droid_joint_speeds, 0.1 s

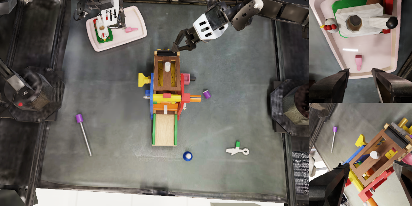R joints -20 -7 13 -158 -49 -159, 100 -30 257, -8 64 -76, 60 -59 -55, 62. L joints 50 10 23 -10 44 -136, 285 173 63, 7 -24 -97, 98 17 2, 42. Camera -225 26 863, 25 2 -97, 5 -100 0

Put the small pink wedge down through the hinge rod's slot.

[0.00, 0.00, 0.00, 0.00, 0.00, 0.00, 0.00, -0.01, 0.08, 0.06, -0.02, -0.12, 0.01, 0.33]
